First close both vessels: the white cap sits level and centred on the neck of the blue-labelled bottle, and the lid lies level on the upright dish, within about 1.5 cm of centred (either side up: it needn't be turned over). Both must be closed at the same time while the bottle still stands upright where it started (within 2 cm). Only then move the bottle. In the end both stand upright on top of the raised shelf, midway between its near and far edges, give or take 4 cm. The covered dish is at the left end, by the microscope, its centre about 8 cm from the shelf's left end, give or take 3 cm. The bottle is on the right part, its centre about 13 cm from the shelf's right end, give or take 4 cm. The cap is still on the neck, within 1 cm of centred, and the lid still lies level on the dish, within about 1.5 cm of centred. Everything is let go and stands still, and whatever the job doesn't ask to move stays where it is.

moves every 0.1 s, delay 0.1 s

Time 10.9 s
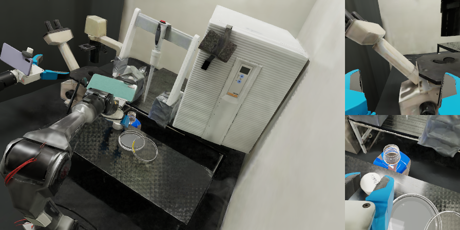C534 R484655440514570570598500481039 L397647512540499592591510461147

R497478502
R505467504500501501500
R513463506500503500500
R518476507499505501500
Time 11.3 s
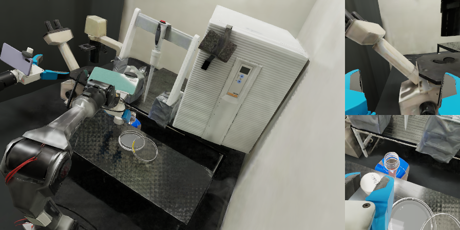C534 R486644441515569571598499480039 L397647512540499592591510461147

R519491506498505501500
R512502504498503501500
R506507502
R501506502
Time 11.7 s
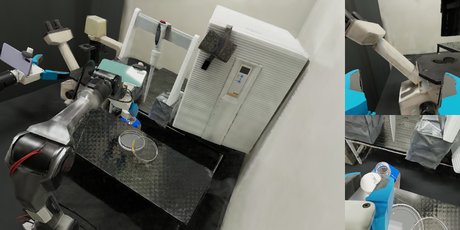C534 R491641442518570570597499476039 L397647512540499592591510461147

R500504502
R500504502
R500504502
R500504502
R499504503
R499504503
R499504502
R499502502
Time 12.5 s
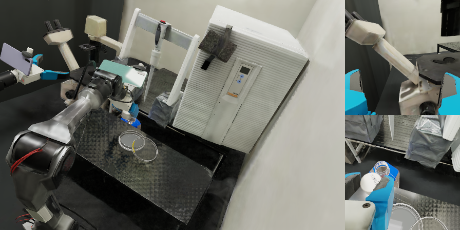C534 R491642442518570569597499476039 L397647512540499592591510461147

R499502502
R499502502
R499502502
R499502502
R499502502
R499501502
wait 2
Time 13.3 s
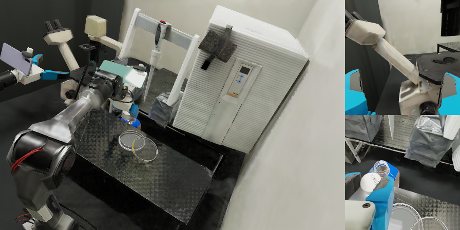C534 R491642442518570569597499476039 L397647512540499592591510461147

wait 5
R503500512
R507500523
R510500532
R511501536
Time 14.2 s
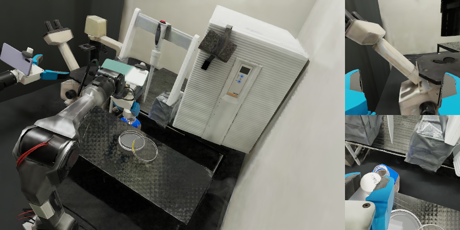C534 R493643450517571569597500476039 L397647512540499592591510461147

R509504530
R506507523
R503511513
R502512508
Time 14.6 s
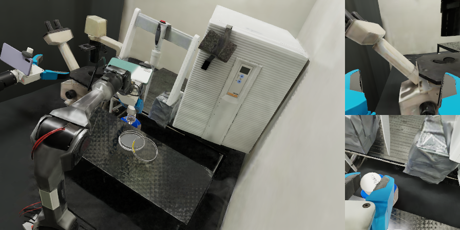C534 R495645456517571568597500476039 L397647512540499592591510461147

R501512505
R500516502
R500518501
R499518501
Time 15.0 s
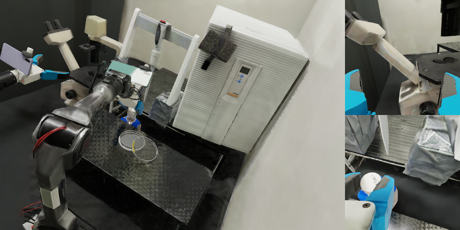C534 R495650457517571568597500476039 L397647512540499592591510461147

R499511501
R499505501
R499502501
R499502500
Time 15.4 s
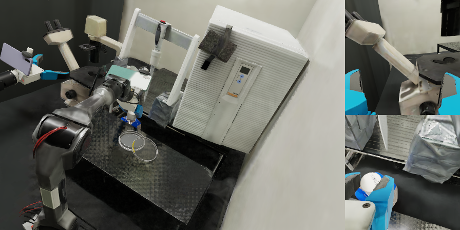C534 R496652457518571569597500476039 L397647512540499592591510461147

R499502500
R499502500
R499502500
R499502500
R499502500
R499502500
R499502500
R499502500
R499502499
R498502499
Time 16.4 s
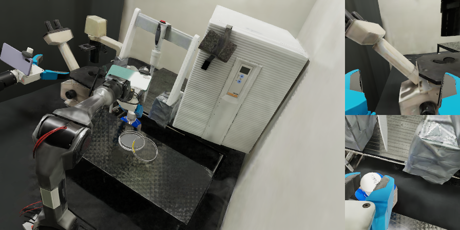C534 R496652458518570569597500476039 L397647512540499592591510461147

R498502498
R498502498
R498502498
R498502498
R498502498
R499502499
R500502499
R500502499
R499502499
R499502499
hold
R500502499499501500532
R500502499499501501532
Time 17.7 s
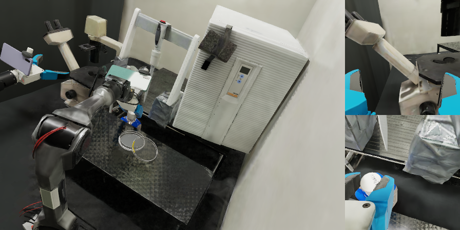C534 R495652458518570569597500475059 L397647512540499592591510461147

R500501499500500500520
hold
hold
R500497502
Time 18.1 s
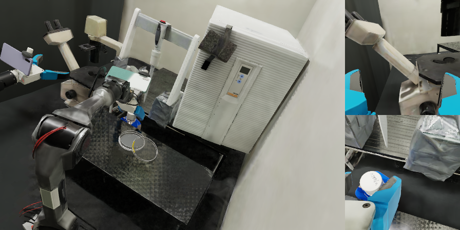C534 R495654457517571568597500475070 L397647512540499592591510461147

R501495502
R500481499501500499507
R499468496501500499507
R501461484502503501512
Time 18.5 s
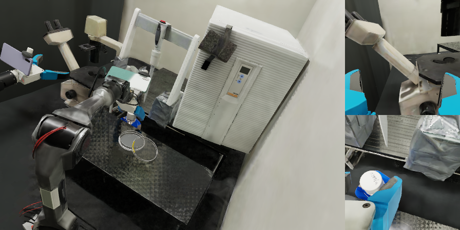C534 R495651457517571568597500475076 L397647512540499592591510461147

R504460473502505503509
R509472458502510505512
R515484449502514508508
R518494443503517509512
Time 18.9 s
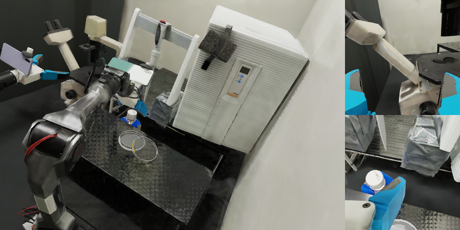C534 R496641446520570569595504468091 L397647512540499592591510461147

R518501441502519510509
R518502441502520510513
R517500441502520511509
R519499441502521510512
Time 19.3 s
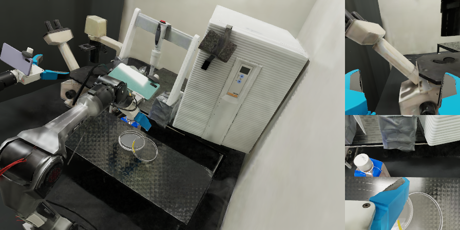C534 R502641428526570566585516450107 L397647512540499592591510461147

R519500440502522510508
R516501442502522510511
R515502444502523510508
R511502454501519508508
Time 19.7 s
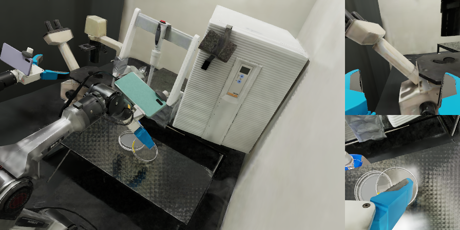C534 R508640409535572560569524432121 L397647512540499592591510461147

R509502463501516507500
R506501477501510504500
R504500487500506502500
R501500495
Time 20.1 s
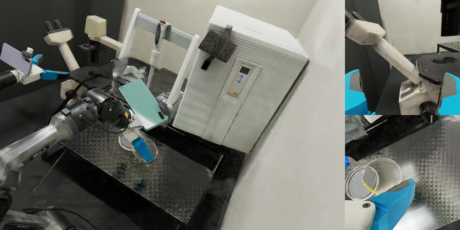C534 R510640401539573557558528424125 L397647512540499592591510461147

R500500497
R501499497
R501499496
R501500497
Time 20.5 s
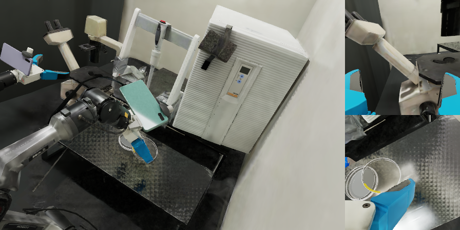C534 R510641401539573556557529423125 L397647512540499592591510461147

R501499497
R501499497
R501499497
R501499497
R501499497
R501499497
R501499497
R501498498
R501498499
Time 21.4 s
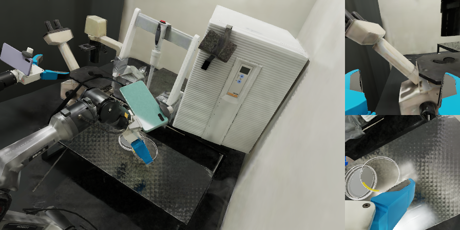C534 R510641400539574555557528423125 L397647512540499592591510461147

R501497500
R500497500
R500497500
R500497500
R501497500
R501497500
R501497500
R501497501
R500497501
R500506505498500503500
R501515509496501507500
R501527514492503512500
R499535518490504515500
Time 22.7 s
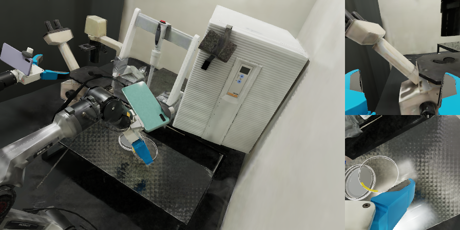C534 R511645401536578551554527421125 L397647512540499592591510461147

R500531517491505514500
R501524515493505512500
R506515512497504507500
R510510512499503504500
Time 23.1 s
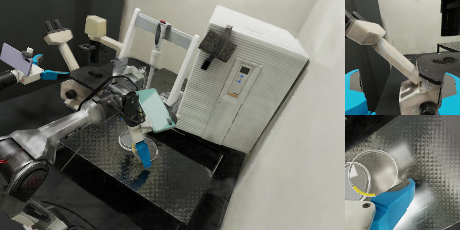C534 R512654406528587542546526415125 L397647512540499592591510461147

R512506512500503502500
R515502513501503501500
R511502509501503501500
R507502505
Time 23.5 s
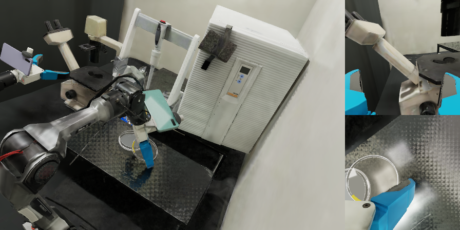C534 R515655409528587541544526414125 L397647512540499592591510461147

R503502503501501501495
R503503503500501501495
R503503503500501501495
R502503503500501501495
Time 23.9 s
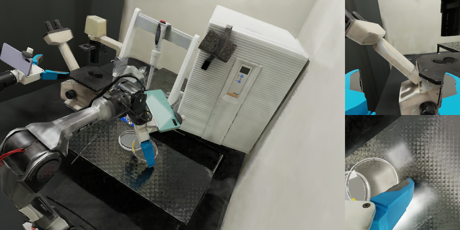C534 R516654409529587541544526414120 L397647512540499592591510461147

R501503503500500501495
R501503502500500501495
R501503502500500501495
R501503502500501501495
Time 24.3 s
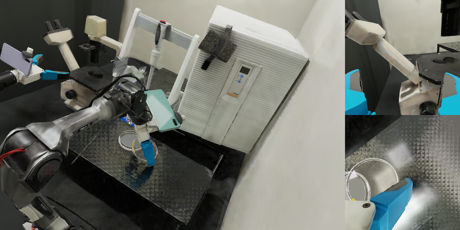C534 R516654409529587541544526414113 L397647512540499592591510461147

R501503503500501502495
R501503503500501502495
R501503502500500501495
R500503501500500501495
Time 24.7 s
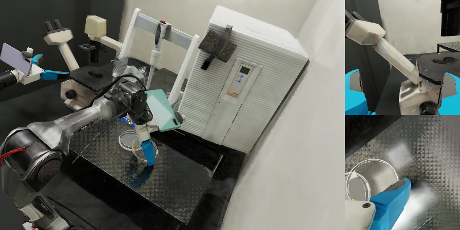C534 R516654409529587541544526414107 L397647512540499592591510461147

R500503501500500501495
R500503501500501502495
R500503501500501502495
R500503501500501501495
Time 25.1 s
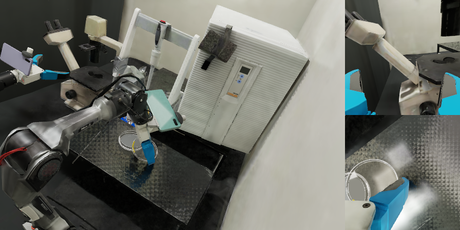C534 R516654409529587541543526414099 L397647512540499592591510461147

R500503502500500501495
R500503502500500501495
R499503502500500501495
R499503502500500501495
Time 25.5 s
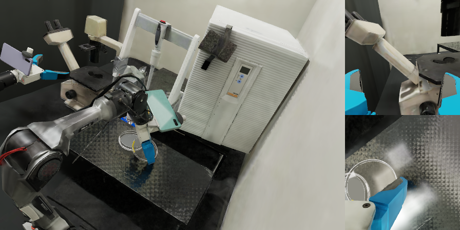C534 R516654409529587541543526414094 L397647512540499592591510461147

R500503502500500501495
R499503502500500501495
R498490502500500501508
R497477502
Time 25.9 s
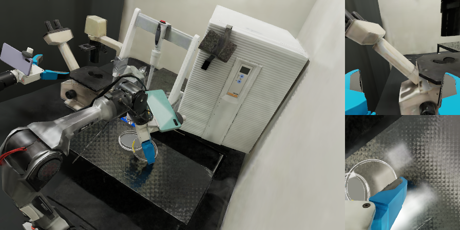C534 R516654409529587541543526414094 L397647512540499592591510461147

R493475505500495499500
R489478507499490497500
R485489509497484494500
R483494511496479492500
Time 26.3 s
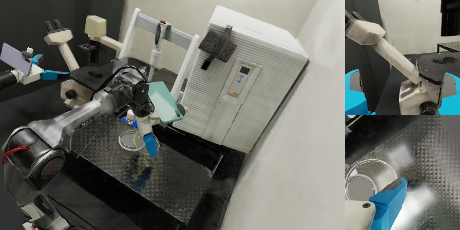C534 R514647411528586543553523418094 L397647512540499592591510461147

R482498514496477491500
R482497516496476490500
R481497518497476489500
R481496519498476489500
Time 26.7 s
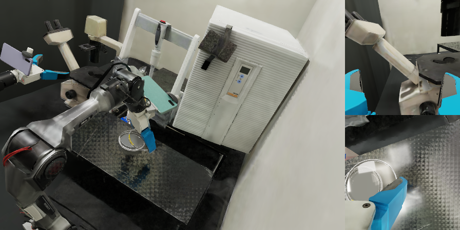C534 R509646415526585545574513433094 L397647512540499592591510461147

R483497518498476489500
R483497517498477489500
R485498514498481491500
R487498512499485493500
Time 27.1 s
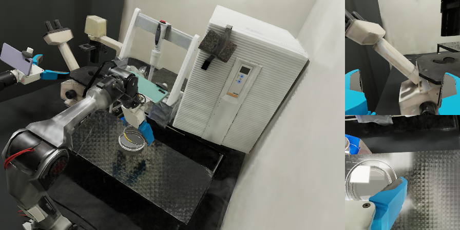C534 R505646419524584548587503450094 L397647512540499592591510461147

R492499508500490496500
R496499505500494498500
R498500504500497499500
R497500503
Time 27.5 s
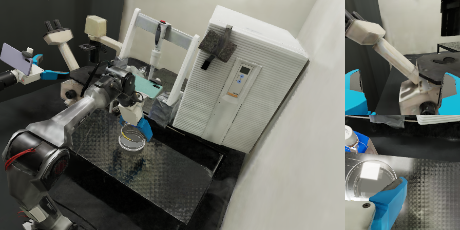C534 R503646420523584549590500457094 L397647512540499592591510461147

R498500503
R498500503
R498500503
R498500503
R498500503
R499500502
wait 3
R500507504500502502500
R500514506500504504500
R500518506500504504500
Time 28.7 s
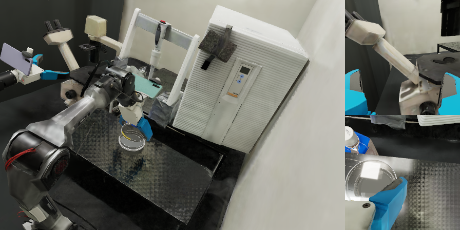C534 R503647421523584549590500457094 L397647512540499592591510461147

R500518504500503503500
R500516502
R500513502
R500508501
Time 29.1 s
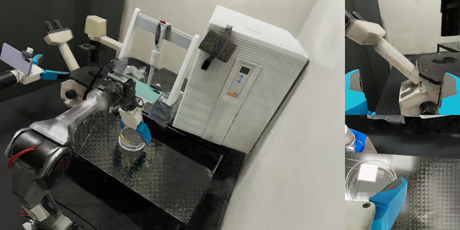C534 R504652422523584549589502455094 L397647512540499592591510461147

R499504501
R498504498500501501532
R498504497499501501532
R498503498499501501519
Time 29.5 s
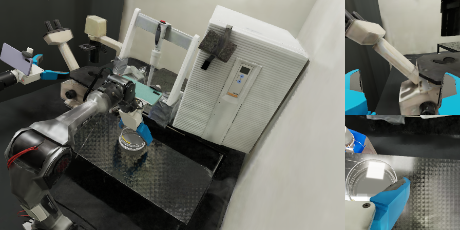C534 R503653422523584549589502455123 L397647512540499592591510461147

hold
hold
hold
hold
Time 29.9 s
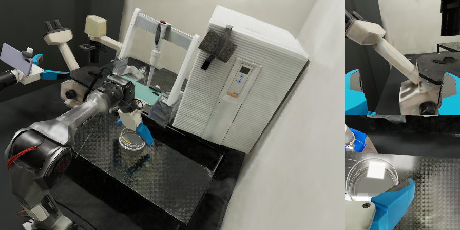C534 R503653423522584549589503455125 L397647512540499592591510461147

R499501498504500499500
R499501497508499496500
R499501497514498493500
R499499498519498491500
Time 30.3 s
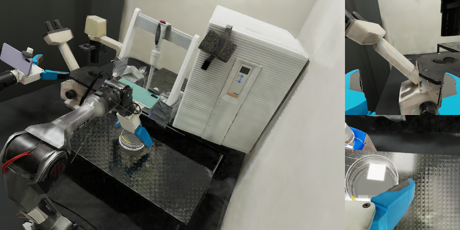C534 R502656421525579556589503455125 L397647512540499592591510461147

R499497500521497489500
R500496501522497488500
R500495501522497488500
R500493501522497488500
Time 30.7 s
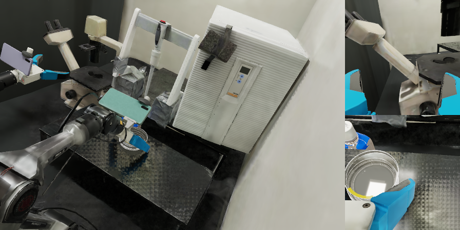C534 R501657420530564570590504458125 L397647512540499592591510461147

R500493500522497488500
R500494499522498488500
R500495499522498489500
R499496498521499490500
